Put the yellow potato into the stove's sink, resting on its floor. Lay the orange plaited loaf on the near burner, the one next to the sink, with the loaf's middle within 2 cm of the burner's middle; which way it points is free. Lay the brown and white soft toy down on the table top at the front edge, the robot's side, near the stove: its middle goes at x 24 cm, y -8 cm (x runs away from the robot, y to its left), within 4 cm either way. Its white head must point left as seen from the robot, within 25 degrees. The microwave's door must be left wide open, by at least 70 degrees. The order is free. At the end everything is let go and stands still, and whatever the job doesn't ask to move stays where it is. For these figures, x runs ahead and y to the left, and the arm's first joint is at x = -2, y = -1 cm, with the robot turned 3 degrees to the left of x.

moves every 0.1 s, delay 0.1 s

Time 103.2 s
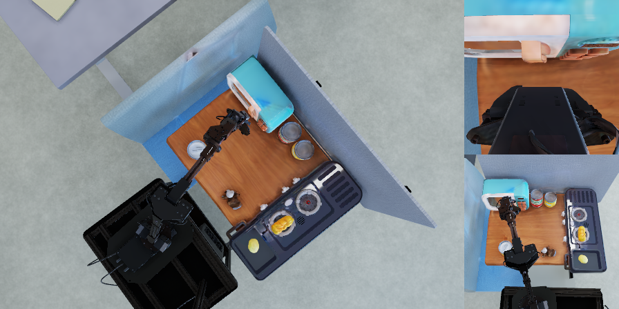C587 R508755287522596518439499579044

hold
hold
R506503504
R512506509
R515508512
R518508512
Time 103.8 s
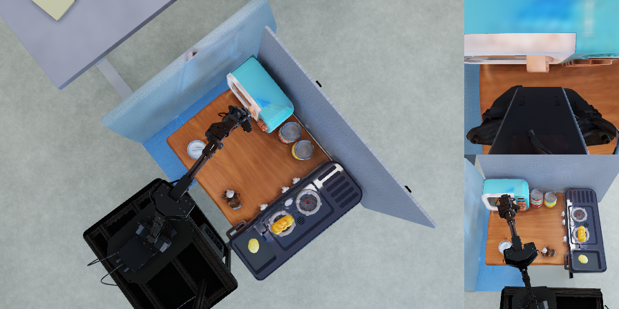C587 R511756291522596519439499579044

R515505508
R511504505
R506503502
R505502501
R503502499500500500494
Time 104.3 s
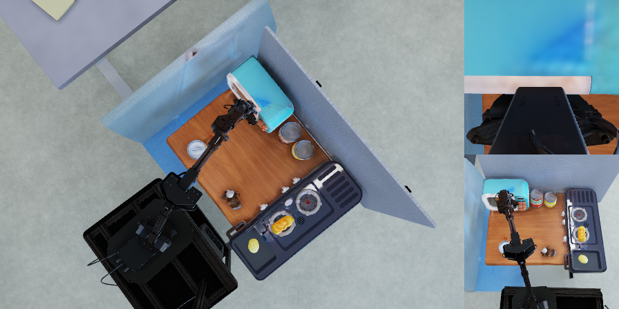C587 R514757295523596519439499579044

R503502498500500500494
R502502498500500501488
R502503498500500501488
R503503497500500500488
R502502498500500500488
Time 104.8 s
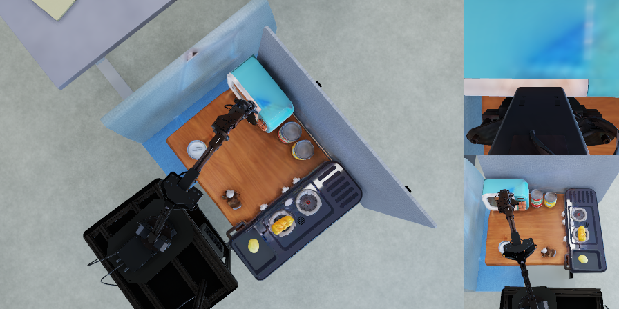C587 R514757295523595519439499579026

R501501499500500501488
R500500500500500500488
R500501500500500500494
R500501500500500500494
R496500498500504500494
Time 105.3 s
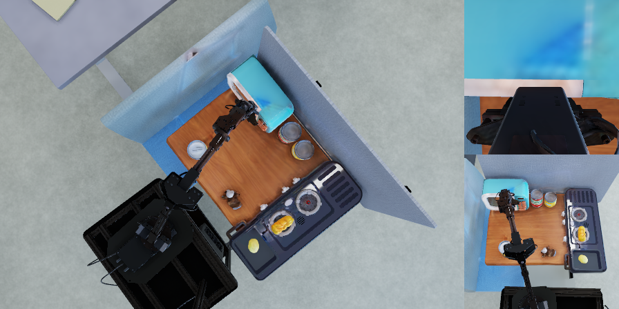C587 R515757295523596519439500579023

R493500496500507500504
R485501493500513500500
R479500492500518501500
R476499492500519501500
R475500493500520501500
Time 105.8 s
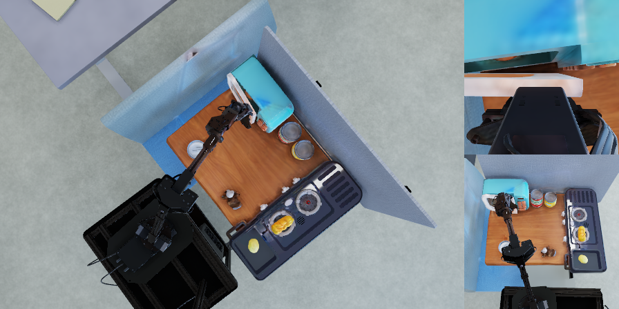C587 R509757292527595513456500590023

R473499495500520501500
R473500496500520501500
R472500498501520501500
R472500499500520501500
R472500501500520501500
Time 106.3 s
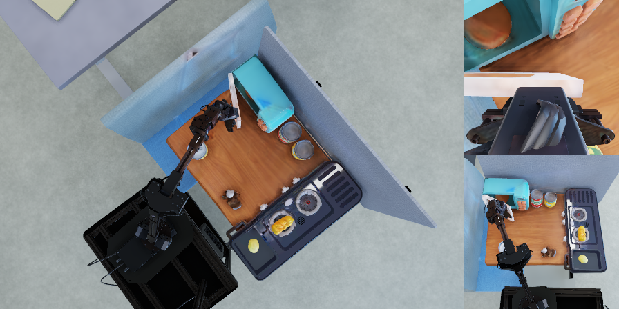C587 R498756291529595505489498599023

R471500503500520501500
R471501505500520501500
R472501507500520501500
R473501509501520501500
R475502511501520500500
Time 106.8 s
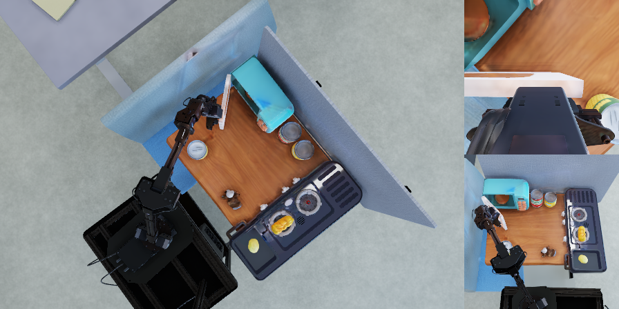C587 R486756292527596495524498597023

R476503513500520500500
R477503514500519500500
R480503515501518501500
R482502514501516501500
R486501512501513500500
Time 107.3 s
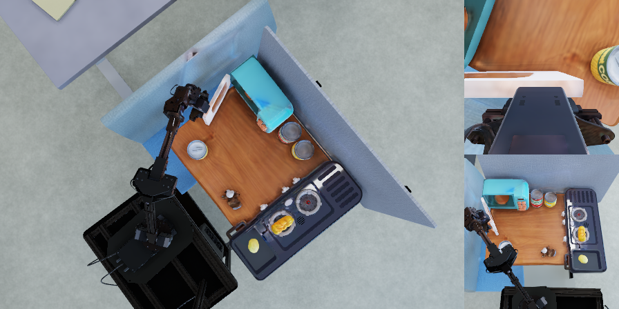C587 R476757297524596486553499585022

R489501510501511501500
R491501509501510501500
R492501508501509500500
R492501508501508500500
R494501506501506500500
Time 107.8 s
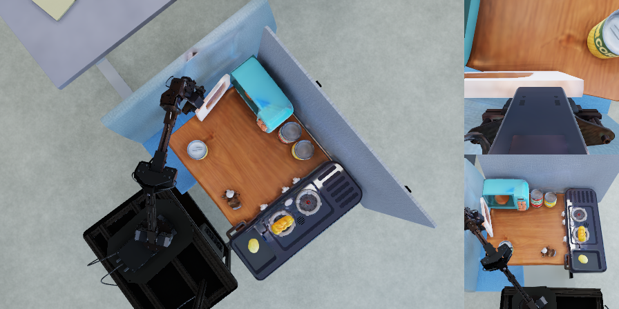C587 R472757301521596482565500576022

R494501506501506500500
R494500507501507500500
R496501505501505500500
R497501503
R498500501
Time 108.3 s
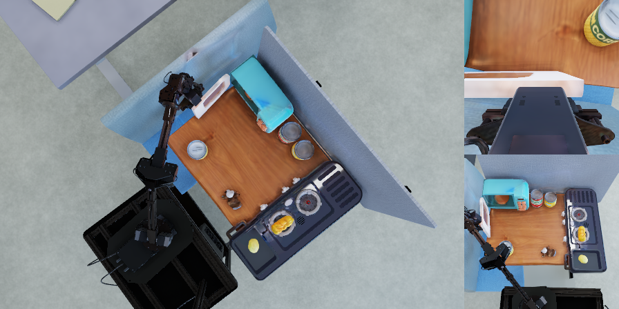C587 R471757302520596481570500571022

R498500501
R498500501
R498500501
R499500501501501500516
R499500501501501501516
R500500500500500500510
hold
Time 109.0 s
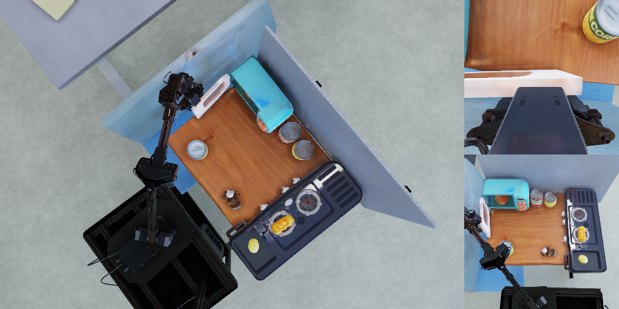C587 R470757303519597482572500570037

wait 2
R497495504505500505500
R492490509510500510500
R491482510514500513500
R494475510515500513500
R497466507515500511500
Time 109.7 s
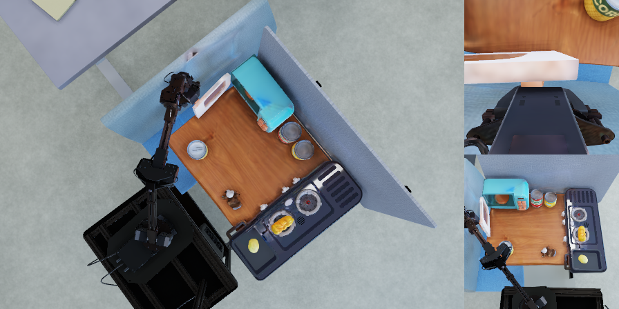C587 R465755307501600495572503569037

R498463506514500510500
R500473502509500505500
R503485500505500501500
R503491500
R501492499
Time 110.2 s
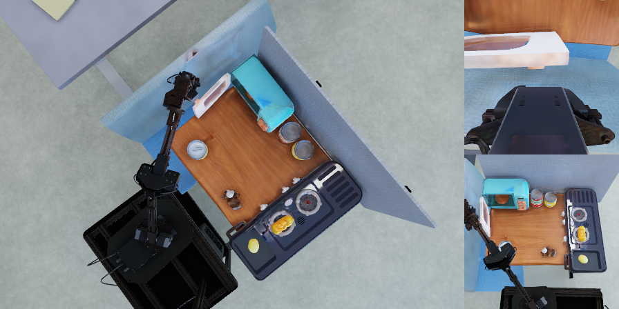C587 R465748309492599507573501569037

R501492499
R501493499
R501494499
R500497500
R500498500
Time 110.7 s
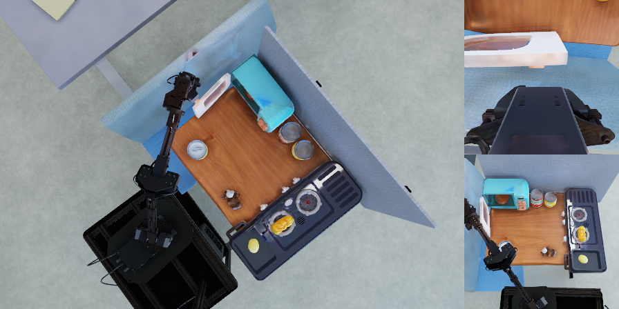C587 R465746308492599508572500569037

hold
hold
hold
hold
hold
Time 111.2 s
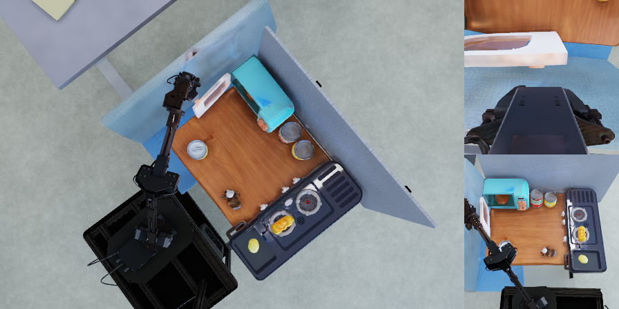C587 R465746308492599508572500569037

hold
hold
hold
hold
hold
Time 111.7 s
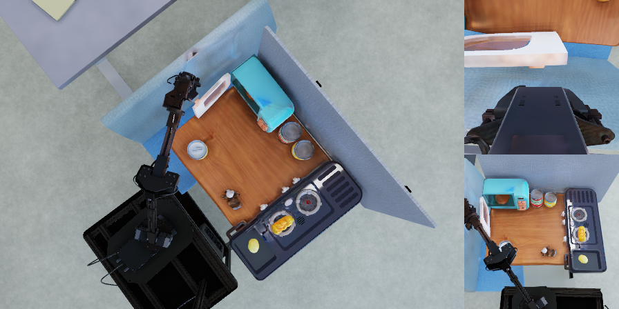C587 R465746308492599508572500569037

hold
hold
hold
hold
hold
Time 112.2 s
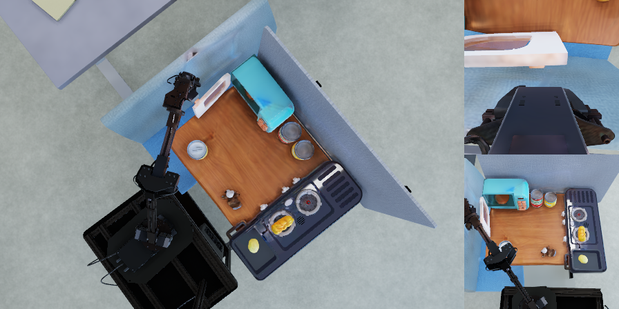C587 R465746308492599508572500569037

done
